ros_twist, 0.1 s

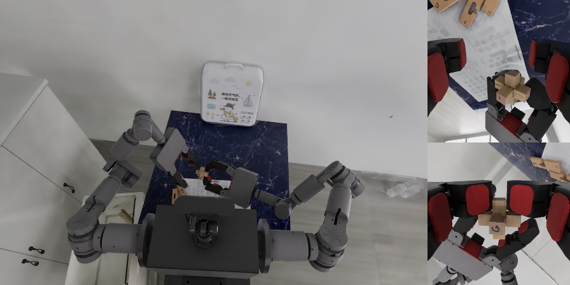R 413 39 146, 44 88 -19, -72 22 -66, 2. L 387 116 155, -8 -34 -94, 90 -42 7, 106. Camera -156 -29 1333, 54 2 -84, 4 -100 1

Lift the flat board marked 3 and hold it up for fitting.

right_twist: {linear: {x: 0.016, y: -0.033, z: -0.011}, angular: {x: -0.24, y: 0.16, z: 0.24}}
right_gripper: {position: 0.000}
left_twist: {linear: {x: 0.020, y: 0.042, z: -0.043}, angular: {x: -0.03, y: -0.60, z: -1.11}}
left_gripper: {position: 0.106}
